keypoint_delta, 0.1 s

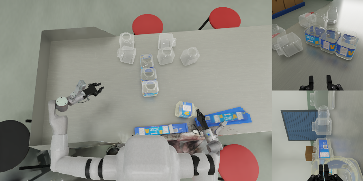R 414 1189 245, -31 0 95, 0 100 0, 2. L -247 1052 380, 73 37 57, 61 0 -79, 27. Camera 1279, -1 95 32, 100 1 0

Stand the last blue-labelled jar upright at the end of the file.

R500500500500504500500495500 L500500500503500497497500504
